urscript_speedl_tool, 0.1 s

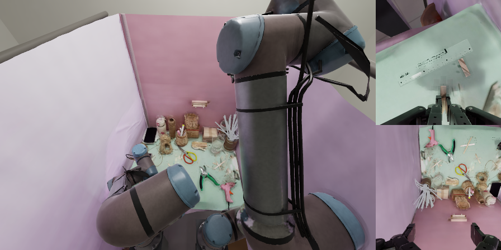R 213 267 493, 3 89 46, -100 1 5, 88. L -244 946 444, 0 100 0, -85 0 53, 9. Camera 987, 1 71 70, 100 -1 0

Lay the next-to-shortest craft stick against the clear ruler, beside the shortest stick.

speedl(in_tool([0.000, 0.000, 0.000, 0.00, 0.00, 0.00]), a=5) # right
rq_move(0) # right
speedl(in_tool([0.044, 0.060, 0.001, 0.00, 0.01, -0.89]), a=5) # left
rq_move(254) # left
